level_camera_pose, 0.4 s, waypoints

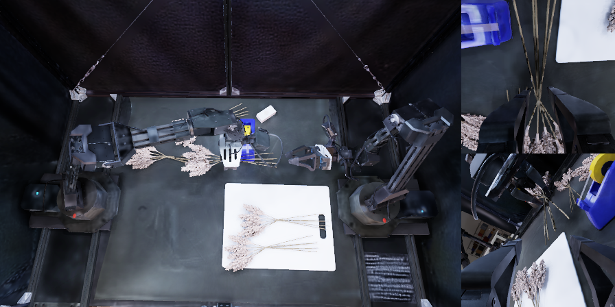R 186 850 297, -100 1 0, 1 81 59, 54. L -11 855 297, 2 99 -12, 2 -12 -99, 19. Camera 971, 0 94 34, 100 0 0
R546712324400501500501581559054 L497714324502599488502488401019

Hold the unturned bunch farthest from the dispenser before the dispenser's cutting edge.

R547712325400500501501581559055 L499711325506599489501488401000
